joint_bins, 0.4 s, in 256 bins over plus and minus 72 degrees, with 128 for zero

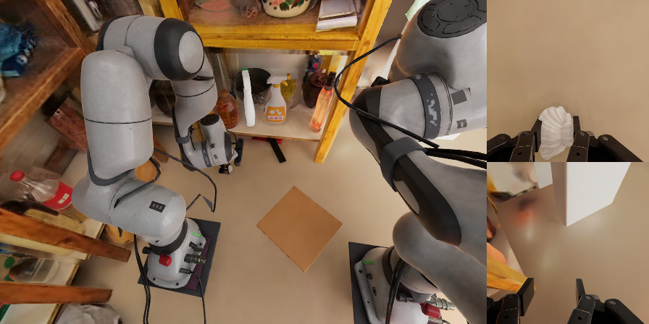R joints -9 -60 32 -163 6 131 43, 364 -270 340, 46 -30 -84, -54 -84 1, 52. L joints -7 37 -11 -150 -36 189 107, 363 260 -112, 0 -3 -100, -100 -5 0, 37. Camera -122 18 783, 50 16 -85, 17 -98 -9

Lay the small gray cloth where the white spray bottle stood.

128 128 128 128 128 128 128 147 123 119 132 124 127 122 127 1
